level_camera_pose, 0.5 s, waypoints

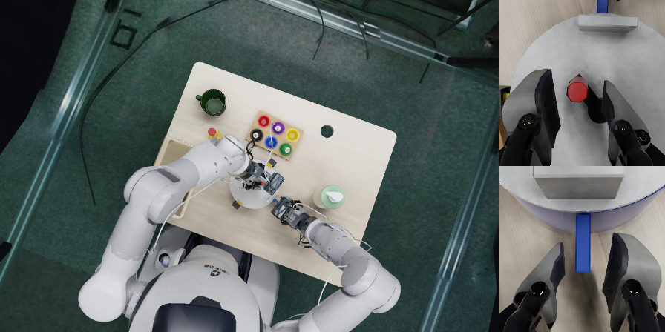R 108 1488 -13, -59 65 48, 64 0 77, 31. L 45 1435 57, 46 82 -33, -58 0 -82, 34. Camera 1535, 0 100 8, 100 0 0
R527872247441565548564500577031 L511859264546582467442500418034

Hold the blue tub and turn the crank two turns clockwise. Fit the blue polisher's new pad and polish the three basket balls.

R526872248441565549564500577000 L511859264547582468443501418000
